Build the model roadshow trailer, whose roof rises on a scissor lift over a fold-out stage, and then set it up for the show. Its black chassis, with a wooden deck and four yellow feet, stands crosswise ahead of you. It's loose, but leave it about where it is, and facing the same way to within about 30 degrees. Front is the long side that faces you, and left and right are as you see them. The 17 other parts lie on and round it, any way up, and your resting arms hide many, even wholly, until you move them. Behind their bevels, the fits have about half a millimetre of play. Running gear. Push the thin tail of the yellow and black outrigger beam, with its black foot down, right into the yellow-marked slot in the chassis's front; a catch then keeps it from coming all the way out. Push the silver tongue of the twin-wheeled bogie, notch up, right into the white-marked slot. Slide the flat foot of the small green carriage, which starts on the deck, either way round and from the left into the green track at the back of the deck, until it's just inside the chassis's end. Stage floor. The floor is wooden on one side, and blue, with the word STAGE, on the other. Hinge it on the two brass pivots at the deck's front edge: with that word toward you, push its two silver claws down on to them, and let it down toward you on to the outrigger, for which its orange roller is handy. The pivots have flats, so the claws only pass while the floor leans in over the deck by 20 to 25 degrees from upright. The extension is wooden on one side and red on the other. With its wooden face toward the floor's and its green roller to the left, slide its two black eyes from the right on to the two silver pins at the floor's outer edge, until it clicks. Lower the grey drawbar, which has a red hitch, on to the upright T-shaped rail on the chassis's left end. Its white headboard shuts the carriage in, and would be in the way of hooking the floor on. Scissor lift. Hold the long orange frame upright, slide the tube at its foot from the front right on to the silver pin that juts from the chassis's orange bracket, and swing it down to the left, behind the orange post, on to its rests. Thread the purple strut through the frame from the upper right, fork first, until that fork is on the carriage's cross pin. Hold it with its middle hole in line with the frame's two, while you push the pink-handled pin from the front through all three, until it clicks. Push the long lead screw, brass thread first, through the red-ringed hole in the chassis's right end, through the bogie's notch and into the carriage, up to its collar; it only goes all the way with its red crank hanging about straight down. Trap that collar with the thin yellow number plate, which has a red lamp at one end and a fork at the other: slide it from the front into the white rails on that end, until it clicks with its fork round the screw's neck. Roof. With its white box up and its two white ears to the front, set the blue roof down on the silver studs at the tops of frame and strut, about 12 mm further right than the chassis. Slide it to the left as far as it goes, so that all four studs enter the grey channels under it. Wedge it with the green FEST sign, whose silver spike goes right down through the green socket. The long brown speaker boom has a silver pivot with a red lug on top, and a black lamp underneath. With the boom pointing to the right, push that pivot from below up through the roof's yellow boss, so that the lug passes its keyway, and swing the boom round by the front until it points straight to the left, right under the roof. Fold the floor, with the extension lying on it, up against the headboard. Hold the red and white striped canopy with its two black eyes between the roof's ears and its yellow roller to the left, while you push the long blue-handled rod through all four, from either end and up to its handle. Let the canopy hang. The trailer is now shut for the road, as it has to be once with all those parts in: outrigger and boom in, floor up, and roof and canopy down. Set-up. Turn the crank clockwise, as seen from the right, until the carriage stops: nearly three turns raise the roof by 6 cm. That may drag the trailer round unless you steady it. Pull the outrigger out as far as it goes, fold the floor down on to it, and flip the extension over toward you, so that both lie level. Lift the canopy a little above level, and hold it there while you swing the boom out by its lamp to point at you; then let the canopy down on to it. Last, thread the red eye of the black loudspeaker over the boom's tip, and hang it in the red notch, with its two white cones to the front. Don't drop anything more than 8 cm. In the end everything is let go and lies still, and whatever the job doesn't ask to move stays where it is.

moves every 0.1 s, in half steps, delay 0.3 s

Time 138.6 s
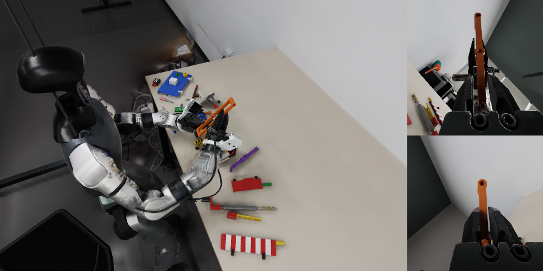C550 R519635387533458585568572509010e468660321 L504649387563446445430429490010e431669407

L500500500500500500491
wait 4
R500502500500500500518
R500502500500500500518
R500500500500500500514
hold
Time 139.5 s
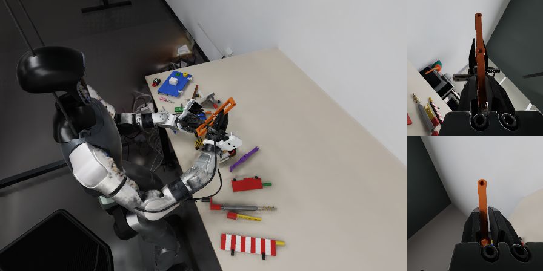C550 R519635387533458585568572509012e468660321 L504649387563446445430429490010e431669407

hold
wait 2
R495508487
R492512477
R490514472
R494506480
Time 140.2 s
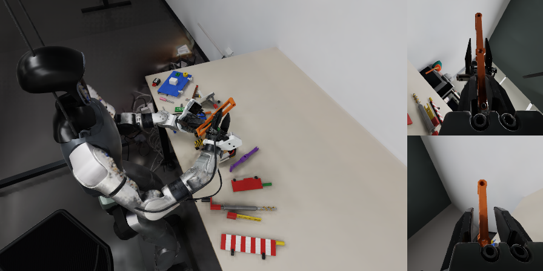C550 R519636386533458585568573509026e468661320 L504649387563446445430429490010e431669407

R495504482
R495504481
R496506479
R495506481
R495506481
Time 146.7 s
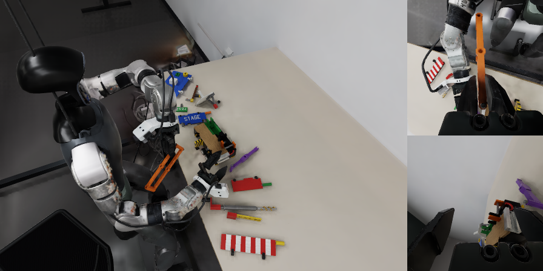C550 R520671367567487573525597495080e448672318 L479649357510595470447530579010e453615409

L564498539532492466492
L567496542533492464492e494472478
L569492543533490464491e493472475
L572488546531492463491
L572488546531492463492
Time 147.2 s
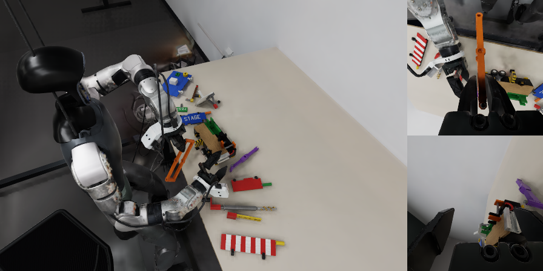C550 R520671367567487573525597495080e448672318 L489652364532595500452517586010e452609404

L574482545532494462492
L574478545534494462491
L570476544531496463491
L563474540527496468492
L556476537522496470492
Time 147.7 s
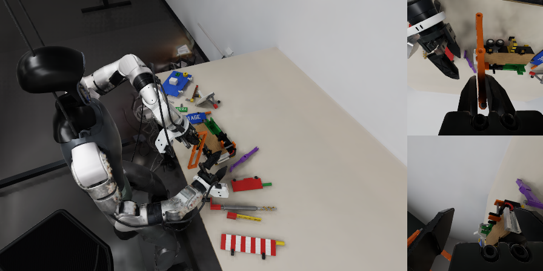C550 R520671367567487573525597495080e448672318 L499653372550584522453505588010e452607400

L540478524511496479492
L535482520505496485491
L532486516501496487491e501500494
L532490516500496489492e501502494
L530492517500496491491
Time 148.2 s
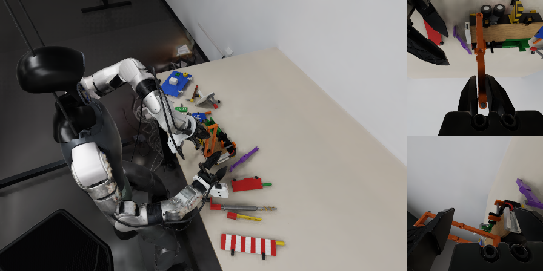C550 R520671367567487573525597495080e448672318 L507653377560572534454497589010e452607397

L529490515498496490492
L529490515500496491491
L527490514500496491492
L525488513500496491491
L519486511500496491491
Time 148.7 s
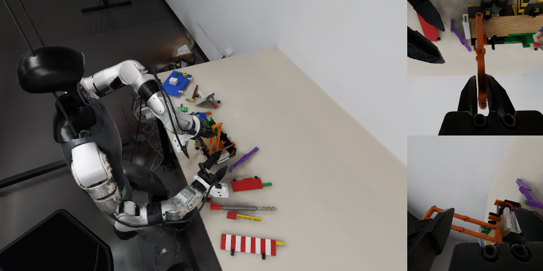C550 R520671367567487573525597495080e448672318 L511654379562570535454496589010e453608395

L516486509499496493491
L514486508499496493491
L514486508497496492491
L514486508497496492491
L511486505498496495491
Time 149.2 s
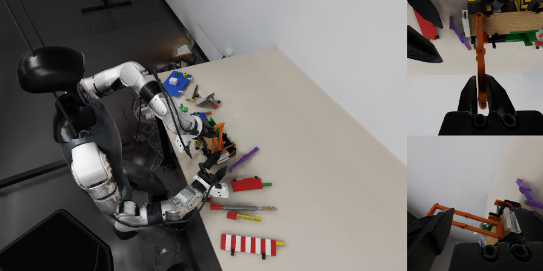C550 R520671367567487573525597495080e448672318 L512654380563569536454496589010e453609395

L507488503
L504494502
hold
hold
hold
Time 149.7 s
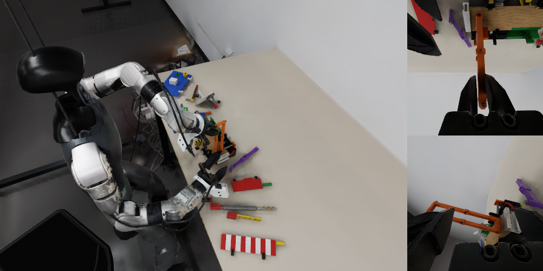C550 R520671367567487573525597495080e448672318 L513653381564568536452498588010e453609395

L503500499
L504500500498500499491
hold
hold
hold
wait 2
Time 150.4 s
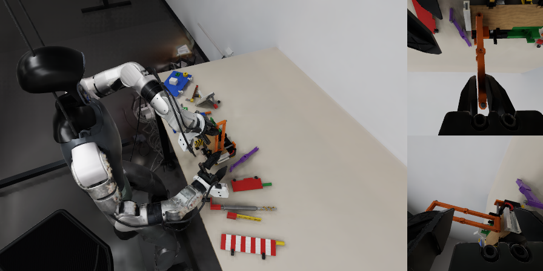C550 R520671367567487573525597495080e448672318 L514653381564568535452499588010e453610395

L501500498
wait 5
L499502497498500499491
hold
hold
hold
hold
L503500503
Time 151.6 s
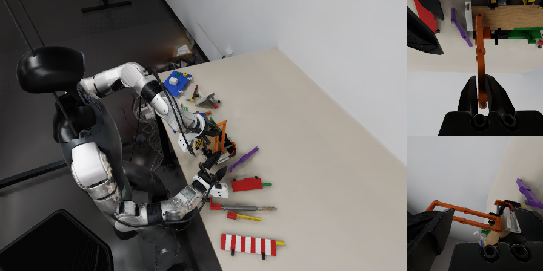C550 R520671367567487573525597495080e448672318 L514653380564568535452500588010e454610395

L508500506
L511498509
L513498510
L513500510
L513500510
L515498511
L515498511
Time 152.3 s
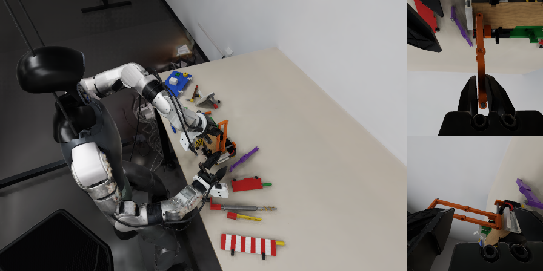C550 R520671367567487573525597495080e448672318 L516653381564569534452501588010e454611395

L512500507
L507500505
hold
hold
hold
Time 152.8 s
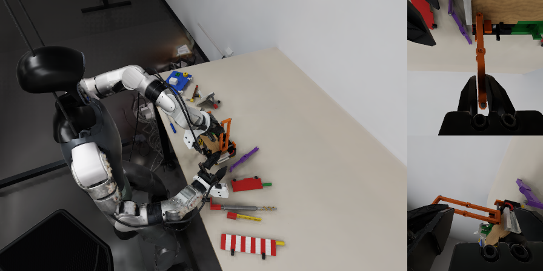C550 R520671367567487573525597495080e448672318 L518653383564569535452500588010e454612394

L510500507
L518500510
L514500508
L513498510
L514500508
L516500509
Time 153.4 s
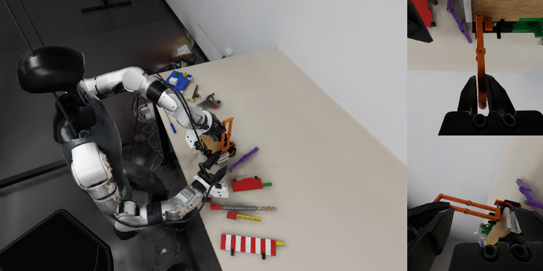C550 R520671367567487573525597495080e448672318 L520653384564568535452500588010e455613393

L516500509
L516500509
L517498512
L510500507
L505500504
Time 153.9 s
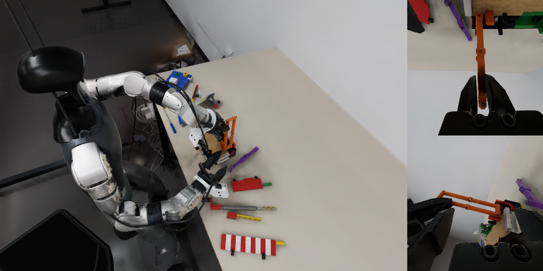C550 R520671367567487573525597495080e448672318 L523653385564568535452500588010e455616391

hold
hold
hold
hold
L492500514486502492491
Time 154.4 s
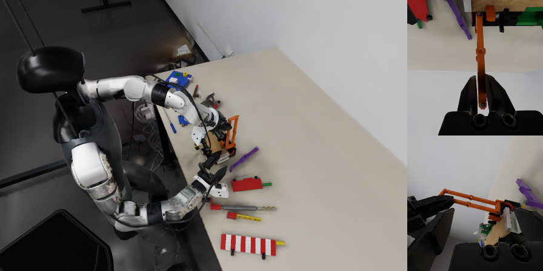C550 R520671367567487573525597495080e448672318 L524653386564568535452500588010e455616393

L484502528470502483491
L476506531460500476491
L473514521462502477491
L474516524460502476491
L478514532460500476491
L478518530460500476491
L480522526459502478491
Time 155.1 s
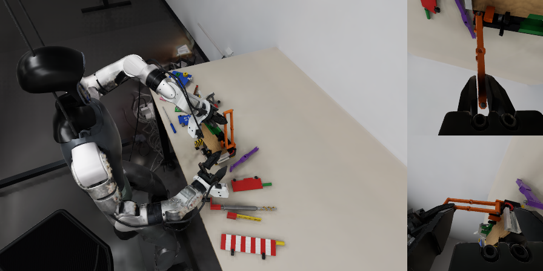C550 R520671367567487573525597495080e448672318 L520654394574565516455531584010e451612411

L481524524459502478491
L480528520459502480491
L482532516459502480491
L485532520459502480491
L486534518459502480491
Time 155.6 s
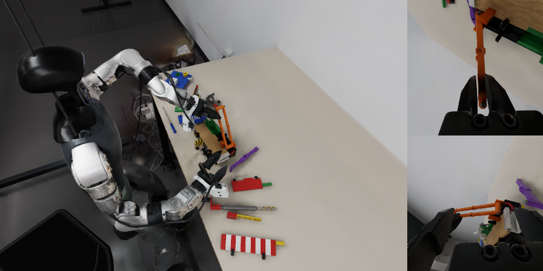C550 R520671367567487573525597495080e448672318 L516659402585553497464562569010e443619427

L486536512459504480491
L492524503471502487491
L494522499474502489491
L494520499474502489491
L497516497477502492491
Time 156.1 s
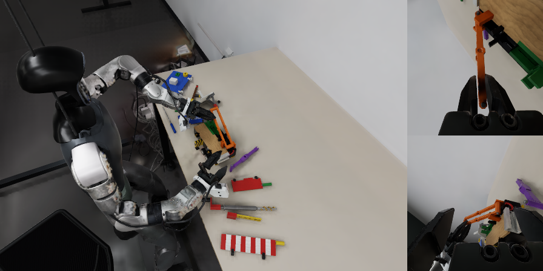C550 R520671367567487573525597495080e448672318 L512667408593534483477585547010e435630434

L498514495481502494491
L498514495481502494491
L498514495481502494491
L499514493483502495491
L499514493483502495491
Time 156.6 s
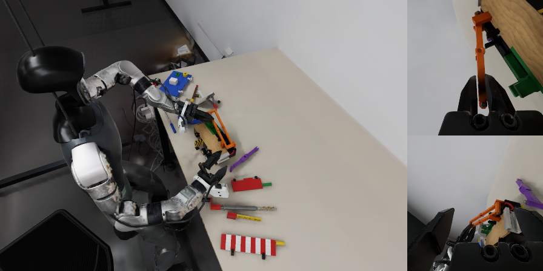C550 R520671367567487573525597495080e448672318 L511671410595525479484592536010e433635435

L499514493483502495491
L499510493484502497491
L500504491489502500491
L500504489492502503491
L500504489494502504491
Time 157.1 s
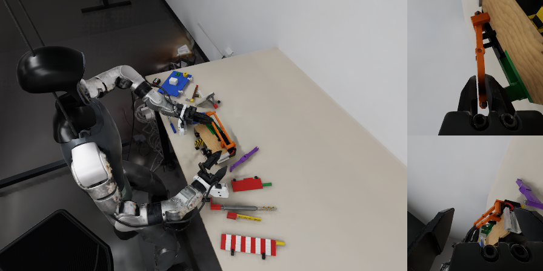C550 R520671367567487573525597495080e448672318 L511674411596517477489596527010e432639435

L500504489494502504491
L500504489494500504491
L500502491
L500502491
L501504494
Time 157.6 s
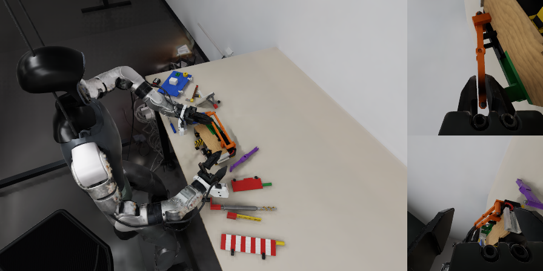C550 R520671367567487573525597495080e448672318 L511674411596516476490596525010e432640435

L501502494
L501502494
L500502491
L500502491
L500502491
L501504494
L499504493
L500502491499502502514
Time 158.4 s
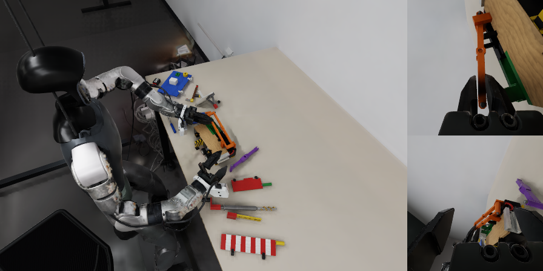C550 R520671367567487573525597495080e448672318 L511674411596517477489596525010e432640435

L500502491499502502513
L501502494497502501510
L502494496
L503492499
L503492499
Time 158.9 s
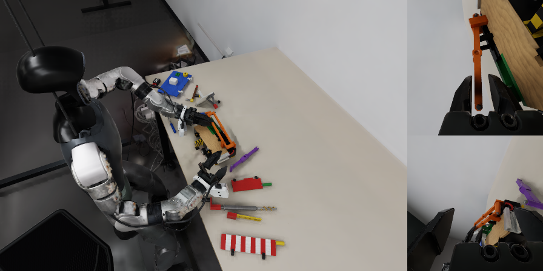C550 R520671367567487573525597495080e448672318 L511675410595519477487596524022e432640435

L490490502
L480490506
L473492506
L484496502
L487496501
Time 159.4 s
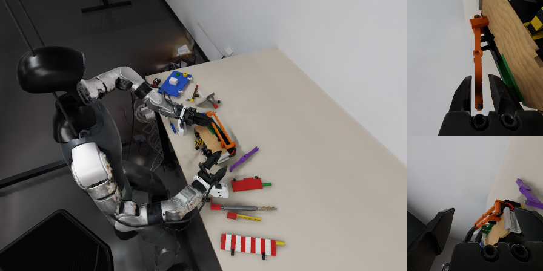C550 R520671367567487573525597495080e448672318 L509675411595518476487596523022e431640435

L484498502
L481498503
L481498503
L481498503
L486498503
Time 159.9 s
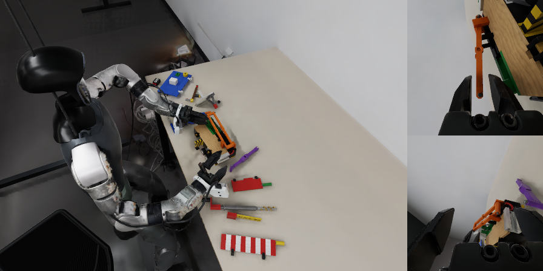C550 R520671367567487573525597495080e448672318 L506674412596518477487597522022e428639437

L491500500
L496500500
hold
hold
hold
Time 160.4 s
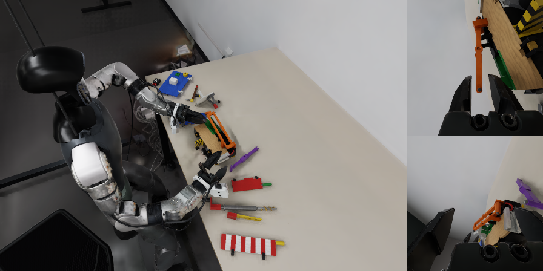C550 R520671367567487573525597495080e448672318 L504673412596518476487597522022e426638438

hold
hold
hold
R497498518487488499460 L497486501489490504500
R494494539476476496460 L496470500477480508500
R490494554469468495460 L493462501465474511500
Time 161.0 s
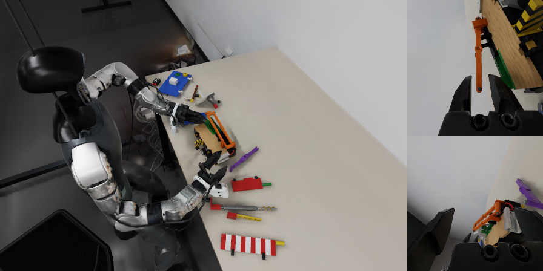C550 R520671367566487574525597494074e450671317 L503673412595518476488597523022e425637439

R487498555467466495477 L492460503461474509500
R485502550467466496489 L489464506460474511500
R484502547465466496500 L489468506460476511500
R484500543466468494500 L487474510460478513500
R483500539464470493500 L489476510458480510500
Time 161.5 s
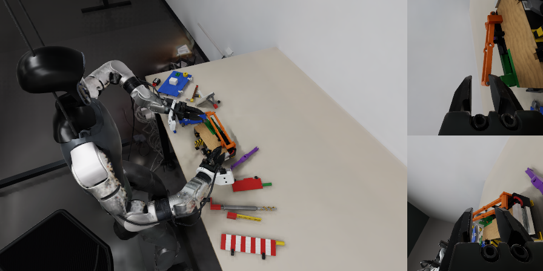C550 R519668377549500587532593482026e457667317 L502666413597520488480598500022e423636440

R485500530463472490500 L487480514458480510500
R484500526463472490500 L487482514457482510500
R487502520461474490500 L489484521457482508500
R489504515461476490500 L489486521456482505500
R491506507459480489500 L490488524456480505500
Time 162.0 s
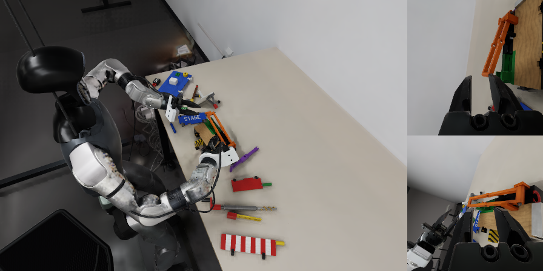C550 R515666386526523594547582467026e469658318 L498662417596527498474590465022e419635441

R495508502457482488500 L489490526457480503500
R498508495458484486500 L489492530455480502500
R502510490456486485500 L488492534456480501500
R511514481455490487500 L487492540457478499500
R515516476455494487500 L484494541457478499500
